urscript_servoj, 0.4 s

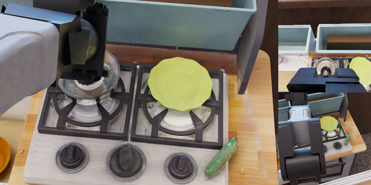R joints -8 93 58 -16 -6 -6, 387 -40 63, 63 2 -78, 0 -100 -2, 11. Camera 9 -157 610, 54 5 -84, 10 -100 0
servoj([-0.1348, 1.6314, 1.0113, -0.2748, -0.0992, -0.0994])
rq_move(216)

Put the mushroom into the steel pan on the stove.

servoj([-0.1329, 1.6354, 1.0086, -0.2627, -0.1011, -0.0965])
rq_move(255)
